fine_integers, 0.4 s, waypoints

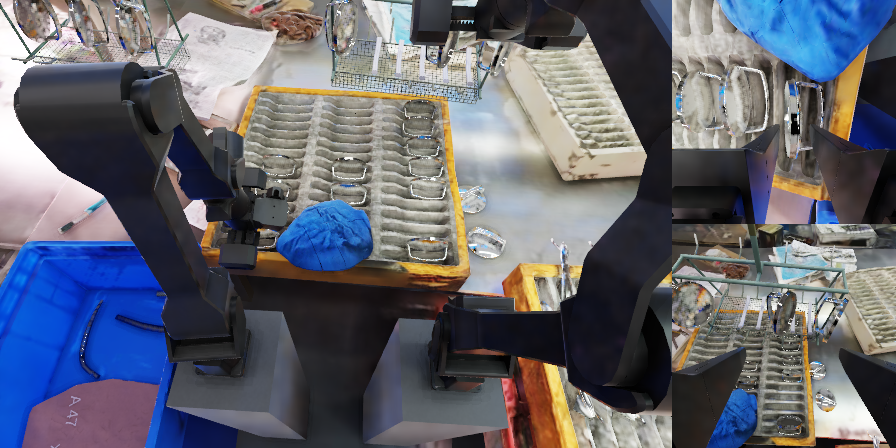R 355 -157 478, 75 -1 -66, 0 -100 0, 86. L 259 182 122, 27 -4 -96, -96 0 -27, 28. Camera -118 -1 737, 54 3 -84, 6 -100 1
35489,-15703,47768,28600,-35,12844,8600,25901,18155,12223,-20821,20968,-3357,2817

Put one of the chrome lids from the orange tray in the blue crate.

35485,-15703,47809,28595,-45,12861,8600,26011,18157,11960,-20809,20952,-3361,936
